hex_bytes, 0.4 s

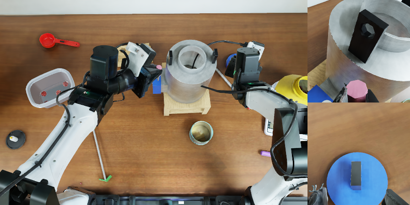R 304 805 447, 26 62 74, 94 2 -35, 37. L 1 655 337, 75 45 48, 62 -25 -74, 15. Camera 898, -1 94 35, 100 1 0

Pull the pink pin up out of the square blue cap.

8008008008008008009AC42B8F879892133C58DFFF
